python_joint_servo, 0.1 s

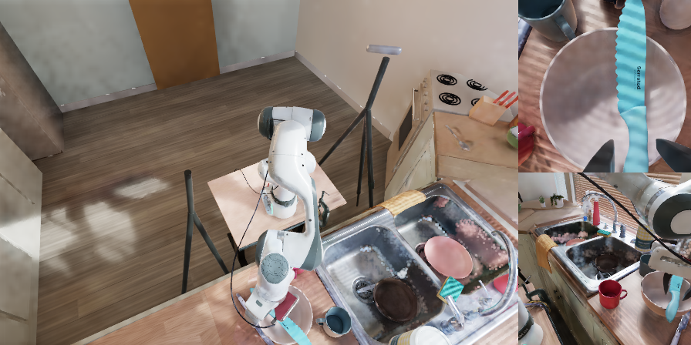R joints -13 0 -22 -124 -1 125 -12, 441 -314 121, 0 0 -100, 38 -92 0, 48. Camera 650 -459 1124, -57 29 -77, 45 90 0
arm.servo_j([-0.231, -0.004, -0.382, -2.157, -0.014, 2.185, -0.214])
arm.gripper.move(0.048)

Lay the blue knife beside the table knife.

arm.servo_j([-0.235, 0.037, -0.385, -2.153, 0.015, 2.225, -0.253])
